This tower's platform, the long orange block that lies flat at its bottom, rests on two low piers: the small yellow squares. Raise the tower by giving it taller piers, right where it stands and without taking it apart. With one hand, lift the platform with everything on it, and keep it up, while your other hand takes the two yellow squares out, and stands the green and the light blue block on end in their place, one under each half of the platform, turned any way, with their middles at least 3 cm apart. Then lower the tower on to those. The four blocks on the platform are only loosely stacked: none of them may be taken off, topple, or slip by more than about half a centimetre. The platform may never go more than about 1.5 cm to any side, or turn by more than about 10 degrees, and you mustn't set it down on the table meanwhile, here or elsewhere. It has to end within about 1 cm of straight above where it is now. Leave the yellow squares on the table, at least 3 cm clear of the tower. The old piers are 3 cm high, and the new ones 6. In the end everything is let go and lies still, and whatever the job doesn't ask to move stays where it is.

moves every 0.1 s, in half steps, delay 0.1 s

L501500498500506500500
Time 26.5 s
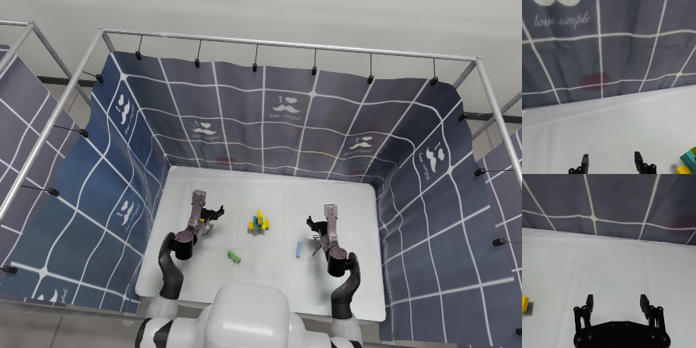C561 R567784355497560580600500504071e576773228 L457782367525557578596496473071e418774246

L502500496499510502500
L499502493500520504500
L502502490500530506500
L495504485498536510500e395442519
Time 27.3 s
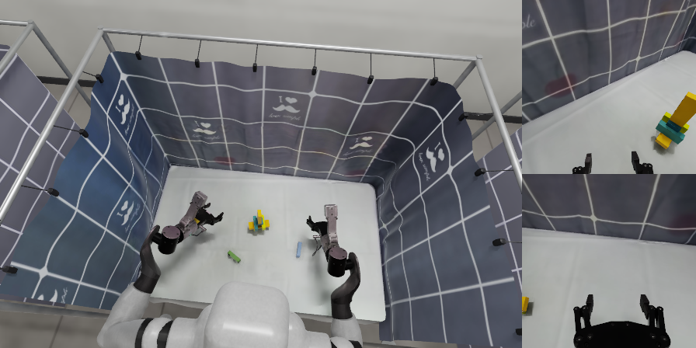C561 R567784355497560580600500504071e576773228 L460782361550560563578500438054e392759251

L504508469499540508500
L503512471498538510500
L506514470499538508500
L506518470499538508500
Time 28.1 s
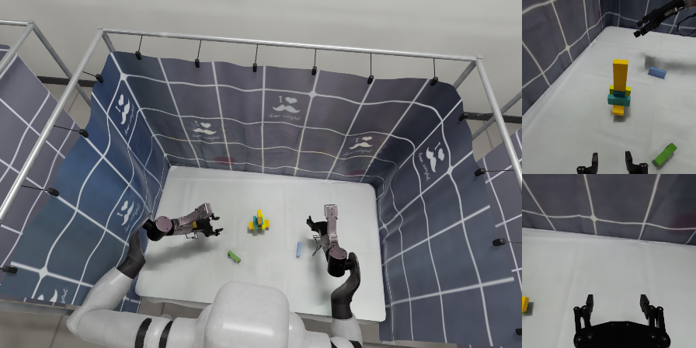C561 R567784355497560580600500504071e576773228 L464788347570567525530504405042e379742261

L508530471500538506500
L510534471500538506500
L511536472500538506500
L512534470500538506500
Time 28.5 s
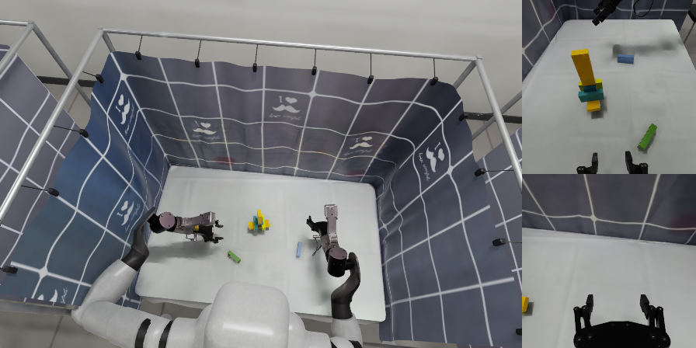C561 R567784355497560580600500504071e576773228 L466795340571571505502505400042e381742268

L511528472498538506500
L508516486499522502500e504486532
L509512489499522502500e503480534
L499518480500528506500
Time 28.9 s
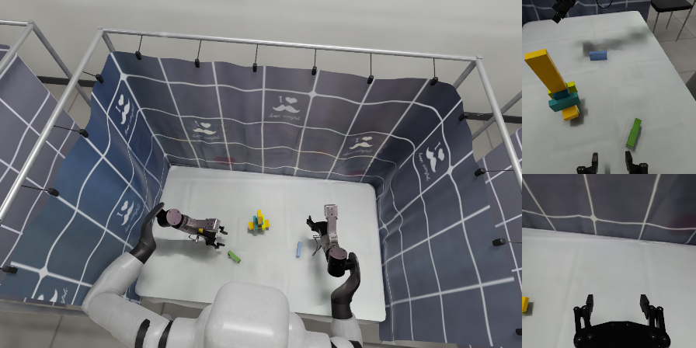C561 R567784355497560580600500504071e576773228 L468799335568572488479503402042e384743274

L505514487500524504500
L506512490500522504500
L505510489500524504500e509484536
L506508490499522502500e508476538
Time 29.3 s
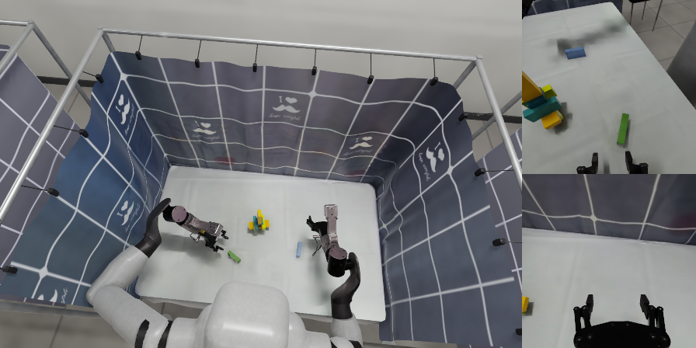C561 R567784355497560580600500504071e576773228 L469802331562574476462502408042e387742280

L499506497500514504500
L500508494500520504500
L502508490498528504500
L504506495498520504500e511468541
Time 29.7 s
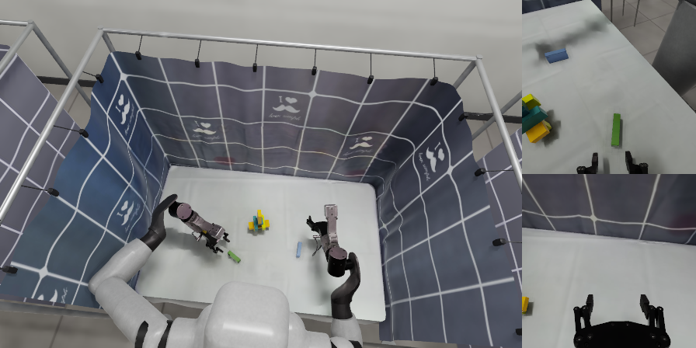C561 R567784355497560580600500504071e576773228 L469804329556576467448501415042e388739286

L498504499500514504500
L501502498501512503500
L503502499500508500500
hold
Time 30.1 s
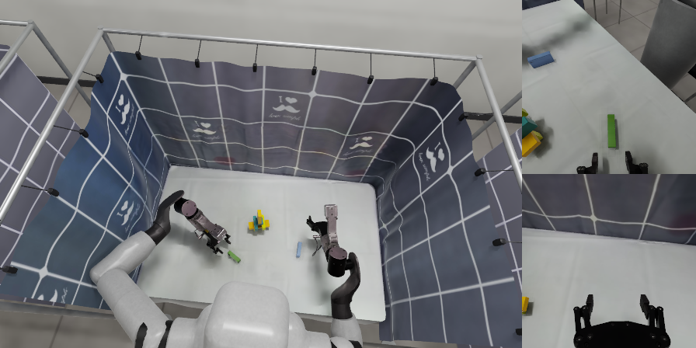C561 R567784355497560580600500504071e576773228 L469805329551577461440500420042e390735291

hold
hold
hold
L505504493
L512510487
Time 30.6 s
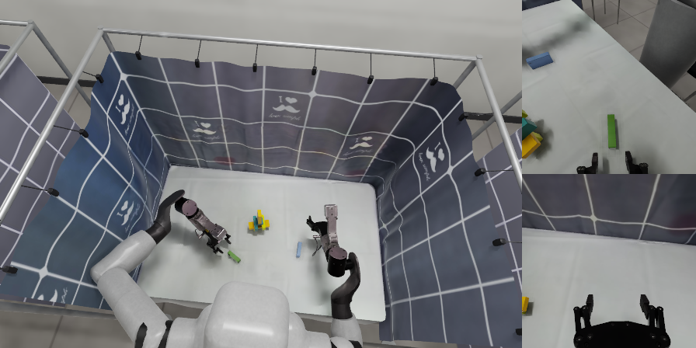C561 R567784355497560580600500504071e576773228 L469805329551576460439500421042e391735292

L528524475
L539536464e506494511
L540540460500504500486e507490514
L533538468501504503486
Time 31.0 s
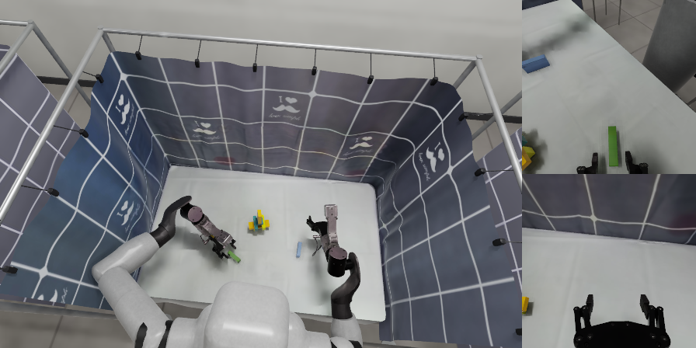C561 R567784355497560580600500504071e576773228 L475810324551576461439500421040e391736293

L524526479500502500490
L512516486
L504510495500500500471
L501506498500500500472e500490506
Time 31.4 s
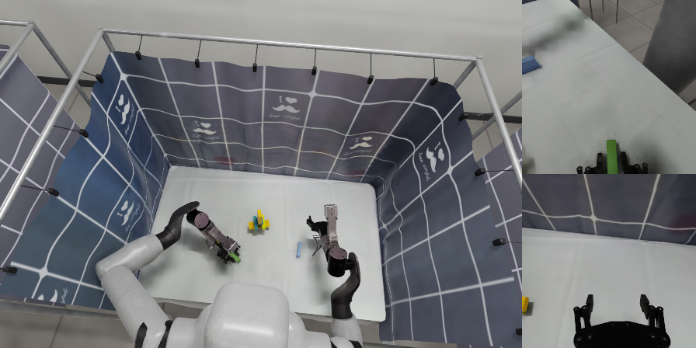C561 R567784355497560580600500504071e576773228 L479815320550577460438500422017e393736294

L500502500500498500483e500488506
L496502500501500503487
L496502500499500502487
L497502501500500500487
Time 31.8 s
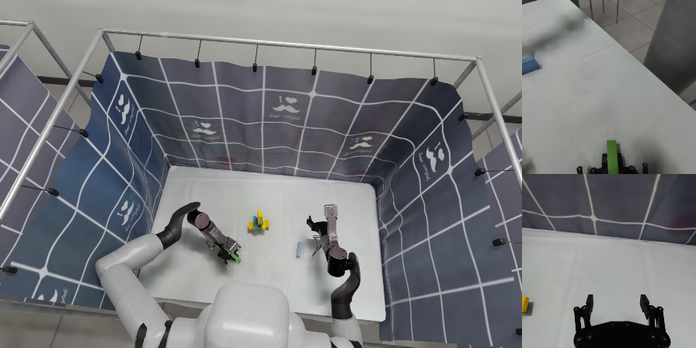C561 R567784355497560580600500504071e576773228 L480815320550577460438500422014e393735295

L500494500
L500486500
L513468501500496500490
L527454502500492500490
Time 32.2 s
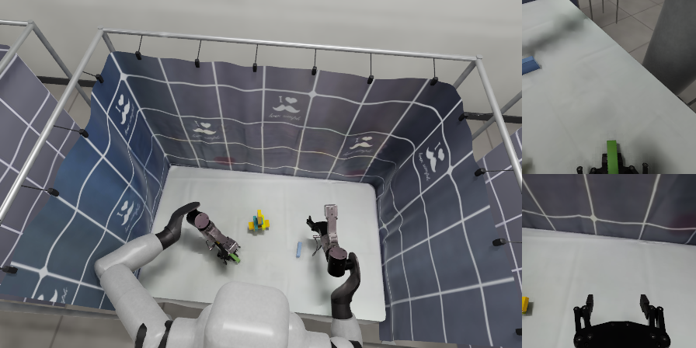C561 R567784355497560580600500504071e576773228 L480813320550577460439499421014e393734295

L549458501501486498490e499480513
L565470501503480499490e507486516
L568486498502480501490
L576492494501478498490
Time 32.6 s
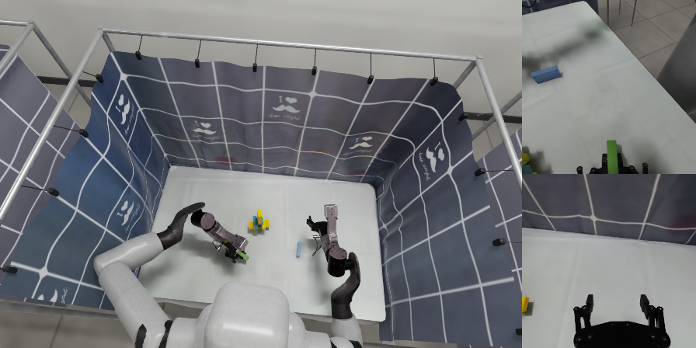C561 R567784355497560580600500504071e576773228 L489807321555577468449500414014e393732296

L568496493499480497490
L568496491498480499490
L574496494498476499490
L571494490499478497490
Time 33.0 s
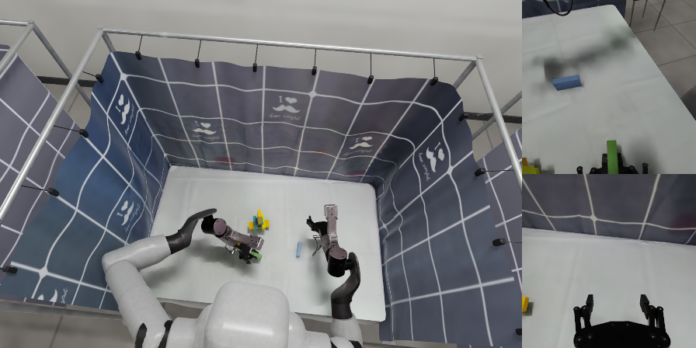C561 R567784355497560580600500504071e576773228 L503807321559577478465500406014e397736298

L568498491501480498490
L572502493501480498490
L565502490499484497490
L551508491499488497490
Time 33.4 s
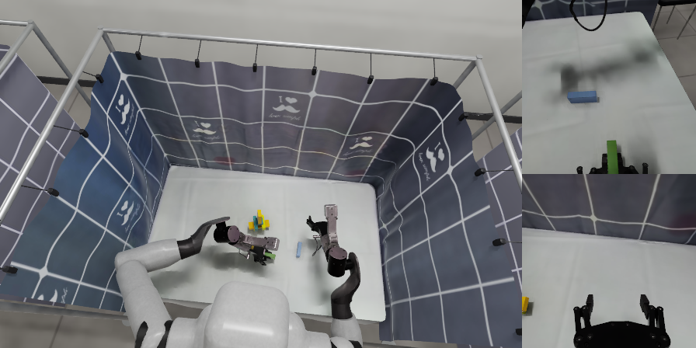C561 R567784355497560580600500504071e576773228 L516808320562577488481500402014e403742299

L543512496499490497490
L535514495498492499490
L528512496498494499490
L519512497e516522492
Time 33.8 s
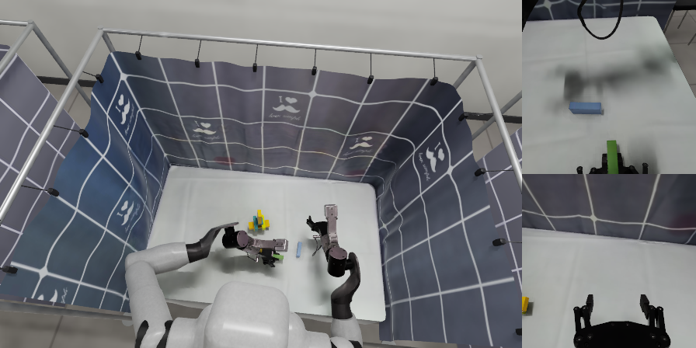C561 R567784355497560580600500504071e576773228 L524811320563577492488500401014e408747299

L513512499500498500490e512518492
L512512498
L512510498500498500490
L509510499
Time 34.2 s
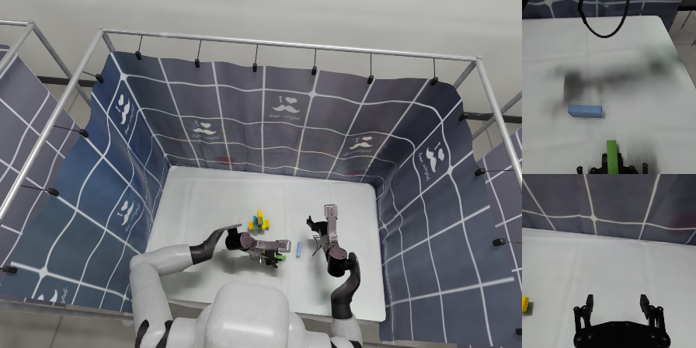C561 R567784355497560580600500504071e576773228 L527813320563577493489500401014e411750298

L506510496
L503510499
L502506496
L501504498
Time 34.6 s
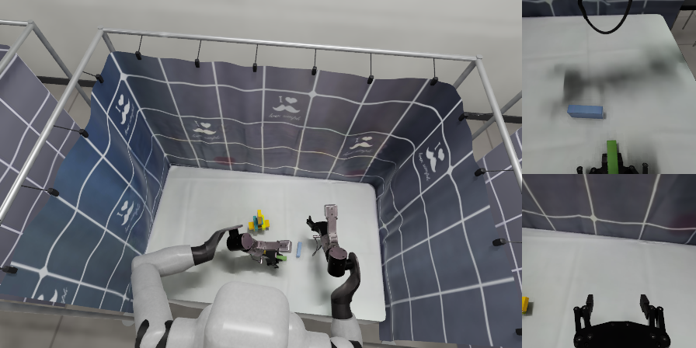C561 R567784355497560580600500504071e576773228 L527815320564577494490500401014e412751297

L501504498
L501504498
L499504497
L499504497
L499504497
L499504497
L499502497498500499531
L499502497498500499531
L499502497500500500525
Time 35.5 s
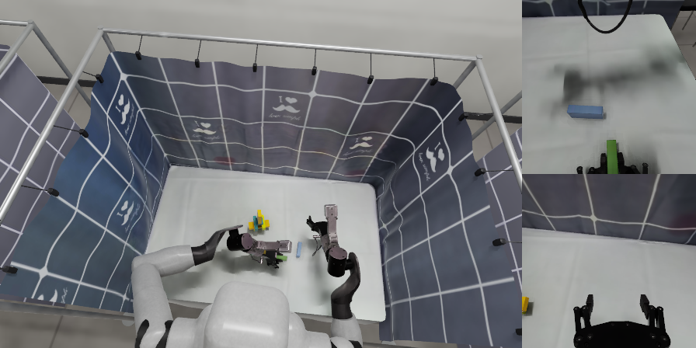C561 R567784355497560580600500504071e576773228 L527815319564577493490500401037e412751297

L500498500500500500507
hold
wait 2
R498500499 L502488501
R496500498 L502478501
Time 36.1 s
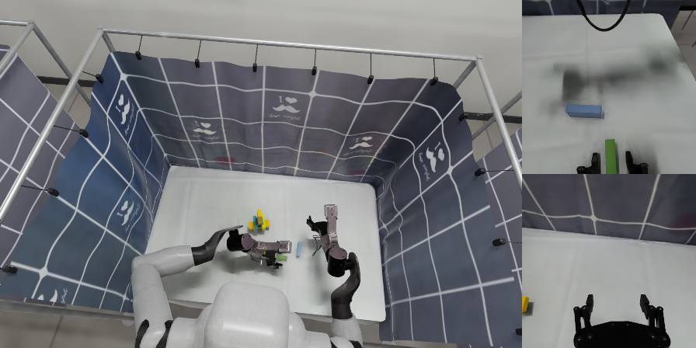C561 R567784355497560580600500504071e576773228 L527815319564577493490499401043e411751297

R483500495 L495458502501498498500
R470500490502498501500 L487444501502498496500
R449502483504496502500e496498479 L470450500502496490500
R439502481506498500500e491498475 L454464496501494487500
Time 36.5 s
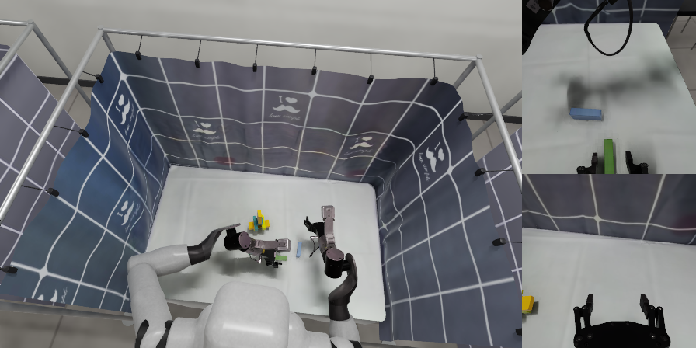C561 R562784353497558581600500504071e574773226 L525805319567574494491500400043e406748295

R428506475506496500500 L438488494500492485513
R424506473506496502500 L435496495501492483513
R442506478 L446506495498492488508
R444512479504496502500 L446504504500490485500
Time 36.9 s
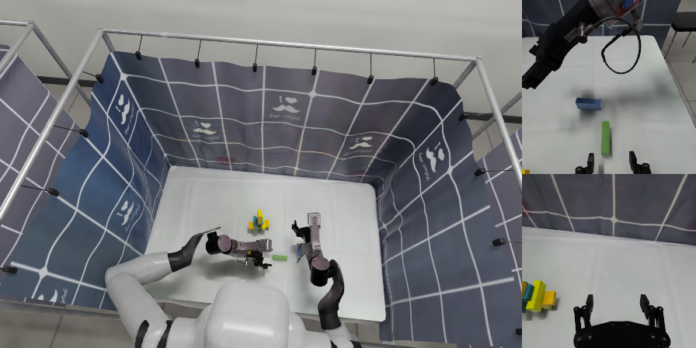C561 R550785350496555583600499506071e572773221 L514803318574567497495501400055e394745287

R437518479508494501500e501492470 L440500514500488478500
R443524476506494502500e504492474 L440506514499490482500
R448532479504496500500 L442508526500490485500
R445536482506496500500 L440506536499490482500
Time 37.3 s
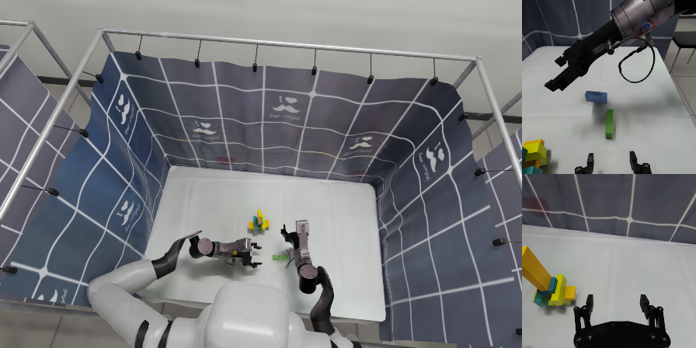C561 R540787346493550586600500508071e571772217 L504803320583556502502502400056e385741279

R439542479504494502500 L439508542499488482500
R445546482504496502500 L447512550500490485500e495504481
R444548483504496502500 L455514557501492487500
R442554483504496502500 L460512566499492487500
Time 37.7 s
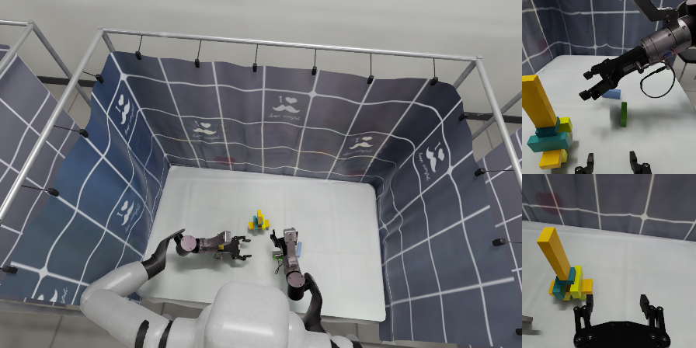C561 R529794343491546588599500511071e569771213 L493803329589545507508501400056e382740275

R461536488 L476508542499494491500
R459536490 L483508547500494494500
R456534493504498500500 L489508552501496492500
R450536490 L488508556500496494500
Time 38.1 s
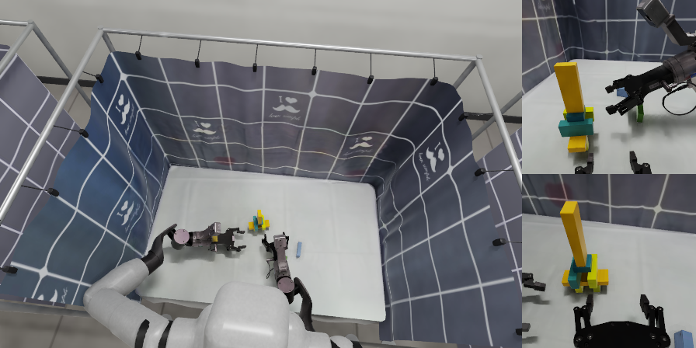C561 R520802341489544589599500512071e566772213 L488805339592539511512500401056e384743276

R468526493 L493506538
R471518497 L495504533502498496500
R475514498504500502500 L497504529
R475514498 L498504527
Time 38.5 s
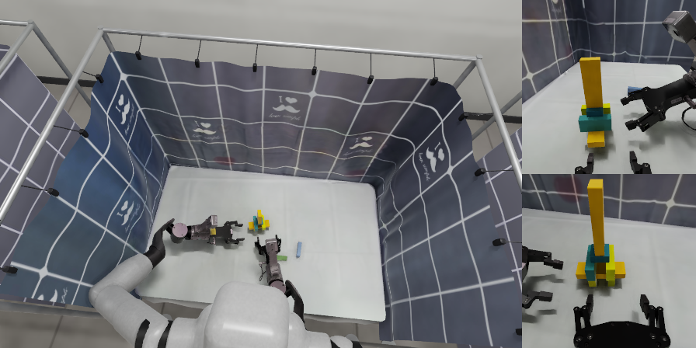C561 R513807340488542590599500513071e563772213 L486807346593536512513499401056e388745279

R482514497 L500500522501498498500
R486508498 L501500518
R487508499 L500502515
R487506501502498501500e506502511 L500500515
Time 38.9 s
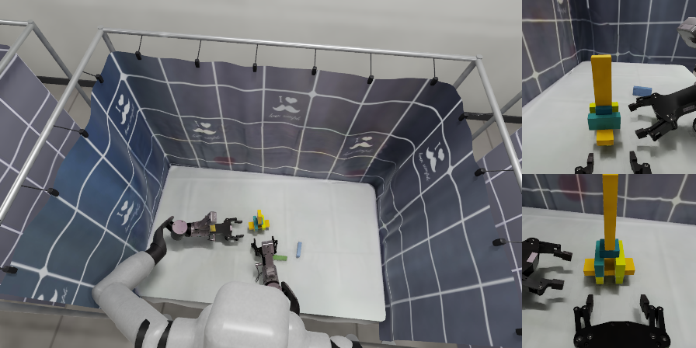C561 R510810339488542590599500513071e562773214 L486807350593535513514500401056e390746280

R486506498e508502512 L500500515
R487508499 L500500515
R492506499 L501498509
L502498505
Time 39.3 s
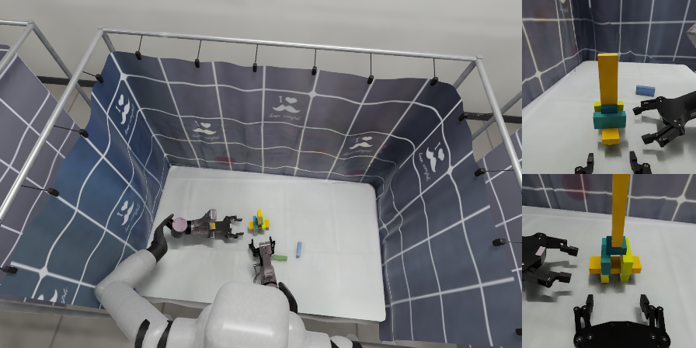C561 R508811339487541590599500514071e562773215 L486808352593535513514500401056e391747282

hold
hold
L508500501499500497490
L513502501499498497490
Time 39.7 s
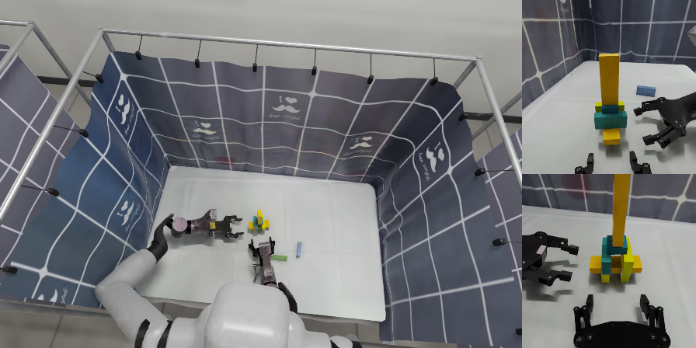C561 R508811339487541590599500514071e562773215 L486808352593535513514499401053e392748282

L525506502500498500493
L537510500
L546506499
L542504502
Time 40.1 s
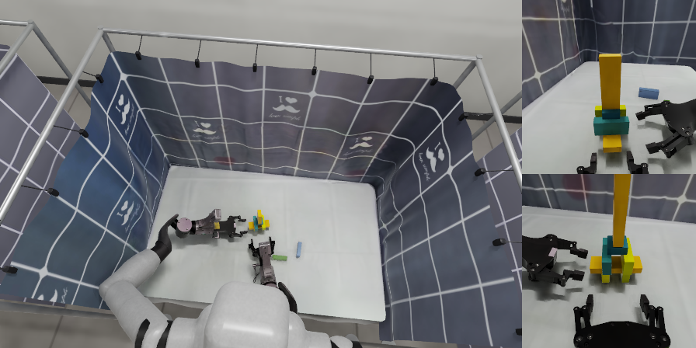C561 R508811339487541590599500514071e562773215 L491809353593535514515499401046e394749283

L531502504
L519502501
L508502501500500500460
L504504500500500500460
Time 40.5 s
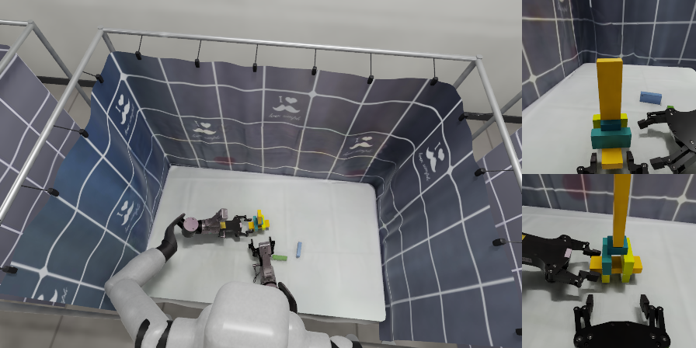C561 R508811339487541590599500514071e562773215 L496809353593534513515499401040e396751284

L502504501500500500466
L501502498500500500471
L501502498500500500471
L501502498500500500471
L500496500
L500490500
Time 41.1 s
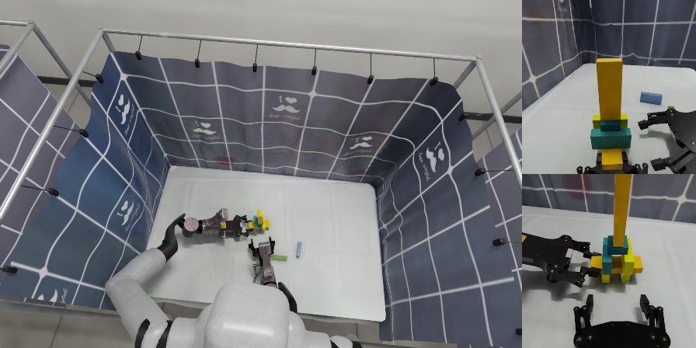C561 R508811339487541590599500514071e562773215 L497809353593534513515499401030e396751284

L500474500
L499458502
L500444506
L500438506
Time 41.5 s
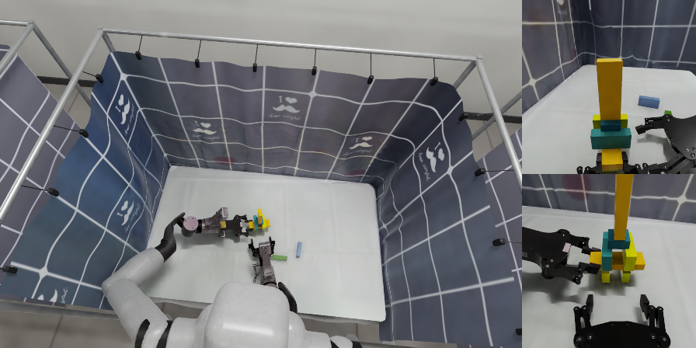C561 R508811339487541590599500514071e562773215 L497804353593535513514499401030e394749284

L500440504
L498446504
L498462504
L500474504
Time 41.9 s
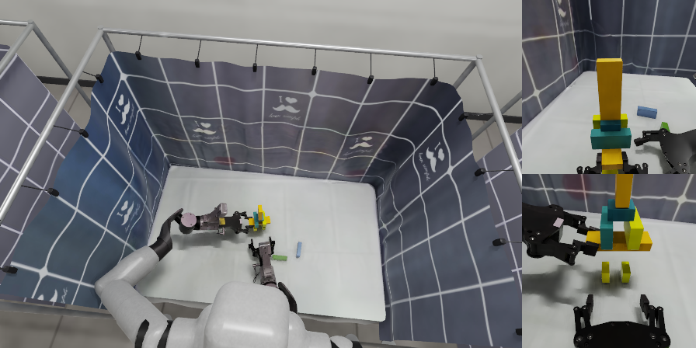C561 R508811339487541590599500514071e562773215 L497794353593534513514499401030e391745283

L500486504
L498490504
L498494504
L498494504
